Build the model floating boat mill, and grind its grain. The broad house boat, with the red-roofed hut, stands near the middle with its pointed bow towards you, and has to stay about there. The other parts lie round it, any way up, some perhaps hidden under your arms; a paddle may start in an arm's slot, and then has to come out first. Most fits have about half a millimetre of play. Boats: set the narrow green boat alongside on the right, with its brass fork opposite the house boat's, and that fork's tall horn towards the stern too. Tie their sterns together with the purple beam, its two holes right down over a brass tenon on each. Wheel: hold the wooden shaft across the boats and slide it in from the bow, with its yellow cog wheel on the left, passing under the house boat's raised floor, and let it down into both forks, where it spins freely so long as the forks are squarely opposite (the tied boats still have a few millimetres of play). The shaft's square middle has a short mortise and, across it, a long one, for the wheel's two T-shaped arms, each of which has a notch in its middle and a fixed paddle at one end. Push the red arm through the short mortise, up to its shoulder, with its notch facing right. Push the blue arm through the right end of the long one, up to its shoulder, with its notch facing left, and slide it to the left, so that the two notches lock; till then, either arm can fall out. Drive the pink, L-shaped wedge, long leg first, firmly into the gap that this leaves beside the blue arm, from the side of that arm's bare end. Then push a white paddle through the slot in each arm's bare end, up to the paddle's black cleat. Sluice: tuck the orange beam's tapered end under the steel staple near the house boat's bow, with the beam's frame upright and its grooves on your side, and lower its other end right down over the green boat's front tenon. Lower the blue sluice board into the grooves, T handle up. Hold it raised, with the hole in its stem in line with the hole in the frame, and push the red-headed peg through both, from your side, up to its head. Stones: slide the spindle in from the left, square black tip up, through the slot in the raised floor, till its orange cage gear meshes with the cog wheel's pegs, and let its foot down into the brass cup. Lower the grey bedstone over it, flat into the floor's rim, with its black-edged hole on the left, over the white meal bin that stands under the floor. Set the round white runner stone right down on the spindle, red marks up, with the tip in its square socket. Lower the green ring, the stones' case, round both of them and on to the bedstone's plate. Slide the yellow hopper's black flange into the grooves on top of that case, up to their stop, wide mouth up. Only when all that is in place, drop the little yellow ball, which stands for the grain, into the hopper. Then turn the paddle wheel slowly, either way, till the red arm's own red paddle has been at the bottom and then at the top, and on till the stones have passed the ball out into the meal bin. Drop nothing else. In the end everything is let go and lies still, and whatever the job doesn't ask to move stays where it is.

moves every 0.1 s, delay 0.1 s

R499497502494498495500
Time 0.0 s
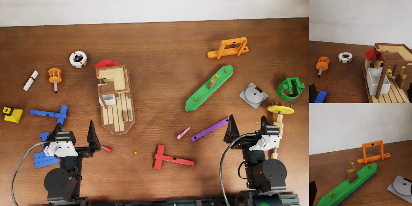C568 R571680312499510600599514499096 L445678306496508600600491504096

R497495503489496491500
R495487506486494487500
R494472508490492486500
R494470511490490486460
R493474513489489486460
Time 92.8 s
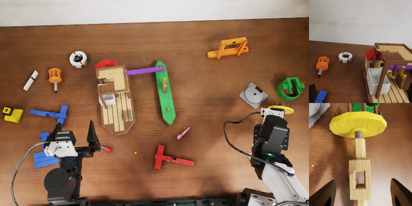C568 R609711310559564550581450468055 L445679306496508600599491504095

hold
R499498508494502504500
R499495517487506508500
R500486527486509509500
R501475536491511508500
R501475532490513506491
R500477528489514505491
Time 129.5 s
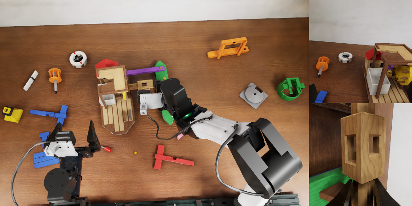C568 R505704350466557575492419558020 L445679306496508600599491504095

R501503499
R501503499
R501503499
R501503499
R501503499
R501503499
R501502499
R501502499
R501502499
R501502499
R501502499
R501502499
R501502499
R501502499
R501502499
R501502499
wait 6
R500502501
R500502502499499500490
R500502502
R499499502
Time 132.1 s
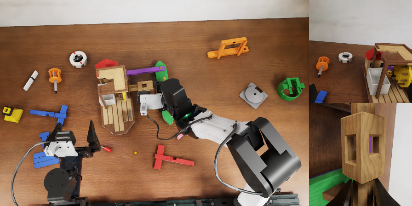C568 R505705350466558574491420559020 L445679306496508600599491504095

R499498502
R499497502
R499497502
R499497502
R499497502
R499497502
R499497502
R499497502
R499497502
R499497502
R499496502
R499496502
R499496502
R499496502
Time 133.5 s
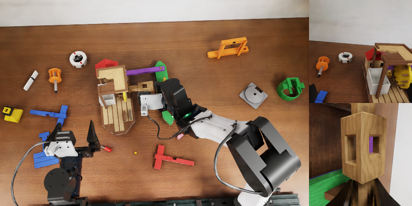C568 R505706350466559573491420560020 L445679306496508600599491504095

R499496502
R499496502
R499496502
R499496502
R499496502
R499496502
R499496502
R499497502
R499498501
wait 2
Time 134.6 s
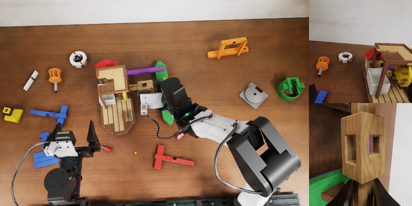C568 R505705351465558574491420559020 L445679306496508600599491504095

hold
R499500501
R499500502
R499501503
R500504503
R500506503
R500507502
R499504502
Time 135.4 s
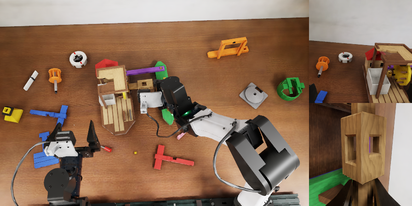C568 R505706352466558574491420559020 L445679306496508600599491504095

R500502501
hold
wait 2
R499502501
R499504501
R500507500
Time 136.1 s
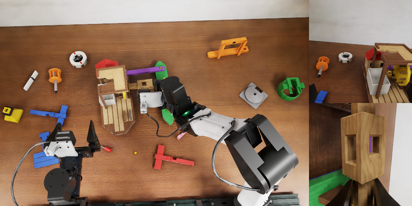C568 R505706352465558574491420559020 L445679306496508600599491504095

R500509501
R500509500
R500509499
R500507499
R500507498
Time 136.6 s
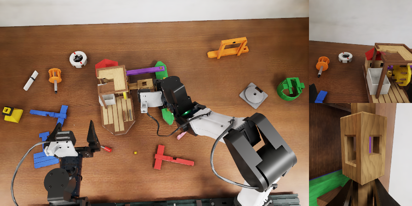C568 R505706353465557574491419558020 L445679306496508600599491504095

R500507498
R500506498
R500504498
R500504498
R500504498
R500504498
R500504498
R501504499
R501504499
R504510496498501498490
R507515493496500496490
R509518491494500495490
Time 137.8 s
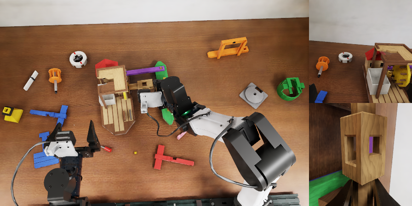C568 R505707353465558574491420559020 L445679306496508600599491504095

R509519489494500494490
R509520488494500494490
R511522487493500493490
R512524486492499492490
R512525485492499491490
R513527484492499491490
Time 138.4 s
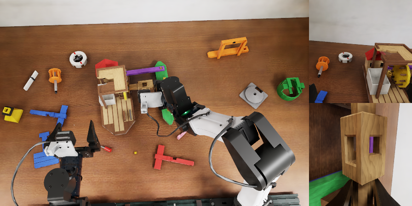C568 R505708352465559573491420560020 L445679306496508600599491504095

R513527484492499491490
R513526484492499491490
R512526484492499492490
R512526484492499492490
R512526484492499492490
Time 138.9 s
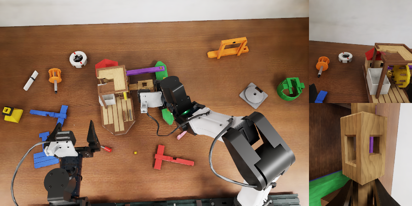C568 R505708353466559573491421560020 L445679306496508600599491504095

R512526484492499492490
R512526484492499492490
R512526484492499492490
R512526484492499492490
R512526484492499492490
R506513490496499495490
R500500496500499498490
R494488502503499501490
R490476508506499504490
R491477509506499504522
R493480507505499503522
R494482506504500503517
R495487503503499502500
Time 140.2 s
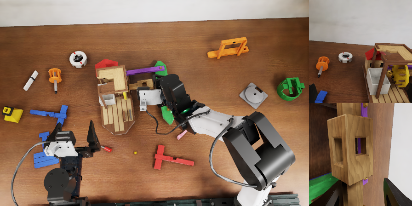C568 R504706354465557575492419558041 L445679306496508600599491504095

R496488502503499502500
R495488502503499501500
R497491500501499501500
R498493498
R499494497500499500500
R501497495
R502499494499500499500
R503501492498500499500
R503501492
R503501492
R503500492
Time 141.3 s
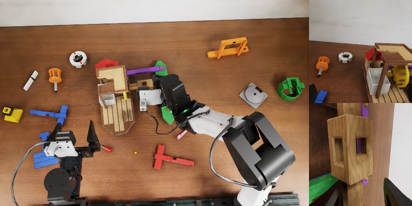C568 R504706354465557575492419558041 L445679306496508600599491504095

R503500492
R502499493
R502499493
R502499493
R502499493
R502499493
R502499493
R502499494
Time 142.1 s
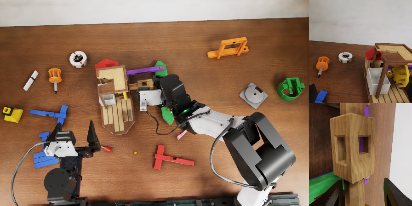C568 R505706354466558574492420559041 L445679306496508600599491504095

R500500496
R500501497
R500502497
R500502497
R500501498
R499501498
R499501498
R499501498
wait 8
R504495491499500499500
R508490482
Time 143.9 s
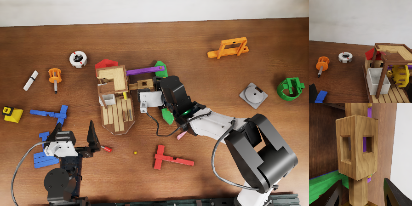C568 R505706351466559573491421560041 L445679306496508600599491504095

R509485477497500500500
R508484477496501500500
R505492474490502500500
R502500470486503501500
R501507467483505502500
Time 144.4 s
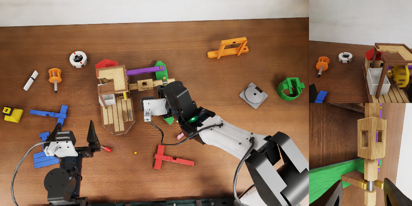C568 R509702340467567567489427568041 L445679306496508600599491504095

R499509467481506503500
R500510465480507503500
R500508465480508503500
R495500480488506504500
R495497480488507504500
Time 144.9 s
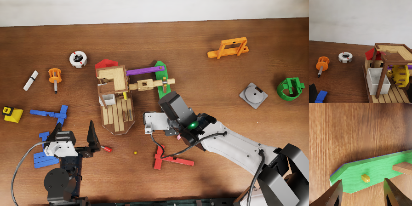C568 R513709321476586546493451587041 L445679306496508600599491504095

R499498474486508502500
R496494482490506503500
R495491483490508503500
R499493476487509501500
R497492482490507502500
